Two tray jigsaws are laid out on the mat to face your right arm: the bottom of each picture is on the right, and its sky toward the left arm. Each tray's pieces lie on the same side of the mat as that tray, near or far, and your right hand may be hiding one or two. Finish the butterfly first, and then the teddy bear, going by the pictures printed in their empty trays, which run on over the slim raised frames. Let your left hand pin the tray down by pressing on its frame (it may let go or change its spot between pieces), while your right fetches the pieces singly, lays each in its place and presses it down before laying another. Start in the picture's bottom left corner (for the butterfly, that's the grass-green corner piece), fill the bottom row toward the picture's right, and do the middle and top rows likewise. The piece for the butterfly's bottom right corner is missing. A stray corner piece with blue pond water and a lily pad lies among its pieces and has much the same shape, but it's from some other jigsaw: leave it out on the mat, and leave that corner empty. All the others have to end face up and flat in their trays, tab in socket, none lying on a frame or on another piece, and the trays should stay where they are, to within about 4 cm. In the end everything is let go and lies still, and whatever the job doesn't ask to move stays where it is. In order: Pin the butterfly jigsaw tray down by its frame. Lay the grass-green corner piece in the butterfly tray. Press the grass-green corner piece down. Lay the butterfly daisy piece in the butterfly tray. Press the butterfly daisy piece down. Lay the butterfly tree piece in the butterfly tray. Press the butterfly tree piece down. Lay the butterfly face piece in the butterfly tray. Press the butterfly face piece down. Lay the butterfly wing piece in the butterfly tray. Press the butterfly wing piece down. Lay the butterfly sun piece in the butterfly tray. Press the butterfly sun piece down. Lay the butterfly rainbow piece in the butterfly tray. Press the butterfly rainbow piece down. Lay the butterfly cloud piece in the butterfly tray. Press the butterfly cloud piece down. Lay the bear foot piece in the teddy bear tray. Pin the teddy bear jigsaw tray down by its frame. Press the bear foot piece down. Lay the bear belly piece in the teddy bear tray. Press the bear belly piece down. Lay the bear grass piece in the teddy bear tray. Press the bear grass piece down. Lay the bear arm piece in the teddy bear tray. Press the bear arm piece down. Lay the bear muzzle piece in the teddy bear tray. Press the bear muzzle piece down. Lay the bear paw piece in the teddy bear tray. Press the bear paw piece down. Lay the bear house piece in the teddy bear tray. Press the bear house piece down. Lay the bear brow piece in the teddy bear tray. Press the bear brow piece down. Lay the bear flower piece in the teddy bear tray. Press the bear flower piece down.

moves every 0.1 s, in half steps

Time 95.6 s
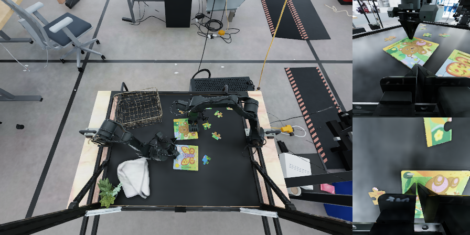C566 R521728344500600500502500400004 L497727316568538563568500427000

R502504500
R502504498
R502504498
R502504500
R502504500
R502504500
hold
R500496500
R500490500
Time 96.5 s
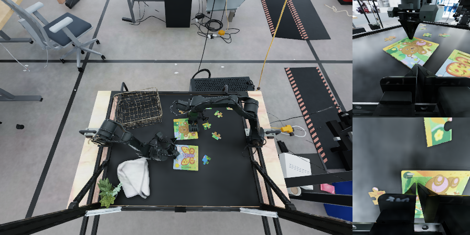C566 R521728344500600500502500400004 L497727316568538563568500427000

R521482510500484498506
R542476517500470498506
R586478532502448498518
R616484543502434498515
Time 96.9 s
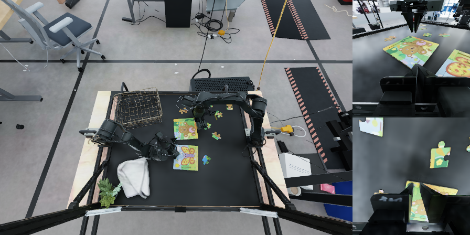C566 R533724348501600500528500404018 L497727316568538563568500427000

R632490547502424498524
R629492549504424498516
R630498547504424498523
R630500547502424498515
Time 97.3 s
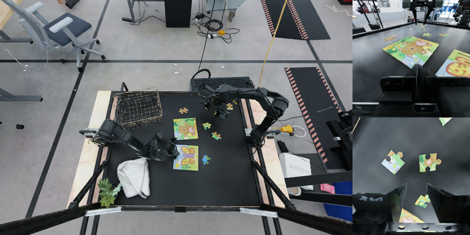C566 R560722358501600501573500431046 L497727316568538563568500427000

R631504549502424498509
R629506549502424498500
R616510543502432498500
R603514538502440498500
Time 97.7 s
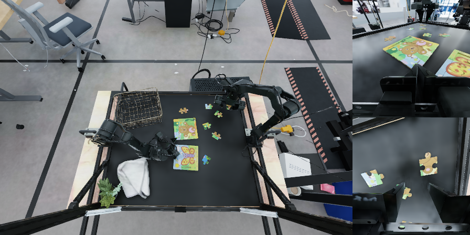C566 R584724367500600501597500475051 L497727316568538563568500427000

R569518524500458498500
R542520515500472498500
R515512506500486500500
R506504501
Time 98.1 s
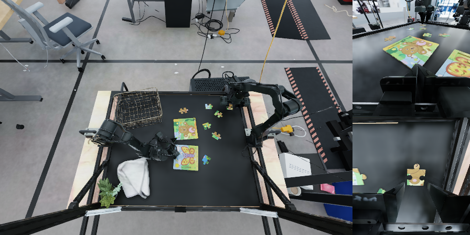C566 R592727370500600501600500493051 L497727316568538563568500427000

hold
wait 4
R500508500500504500500
R498514498500506500500
R500518498
